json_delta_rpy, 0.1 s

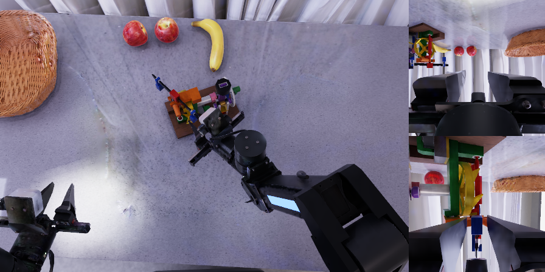R 425 8 125, 71 65 -26, -67 74 1, 26. L 256 284 191, 91 -9 -41, 10 99 0, 38. Camera 156 -5 766, 34 -1 -94, -3 -100 0

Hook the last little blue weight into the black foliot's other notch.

{"right": {"position": {"x": -0.4, "y": -0.2, "z": -0.3}, "grip": 0.32}, "left": {"grip": 0.47}}
